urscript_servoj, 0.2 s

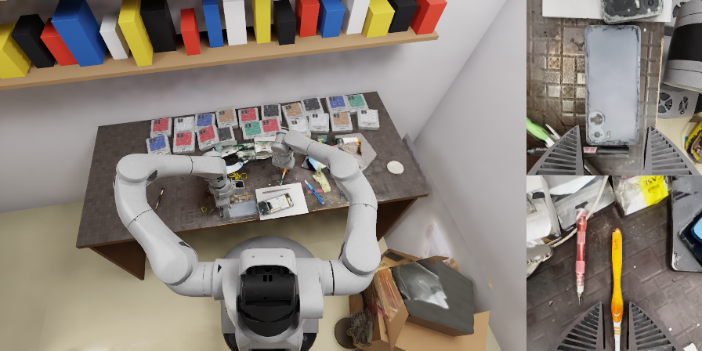R joints 18 -16 -114 -59 166 -20 -60, 641 -88 22, 23 -8 -97, -34 -94 -1, 28. L joints -40 43 131 -116 -71 58 -19, 420 187 34, 0 0 -100, -98 -20 0, 79. Camera -174 -2 1274, 53 1 -85, -1 -100 -2
servoj([0.3080, -0.2750, -1.9833, -1.0322, 2.8977, -0.3438, -1.0426]) # right
rq_move(196) # right
servoj([-0.7044, 0.7455, 2.2905, -2.0209, -1.2309, 1.0049, -0.3280]) # left
rq_move(88) # left

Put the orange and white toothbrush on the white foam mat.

servoj([0.3030, -0.2694, -1.9870, -1.0234, 2.8898, -0.3442, -1.0366]) # right
rq_move(193) # right
rq_move(84) # left
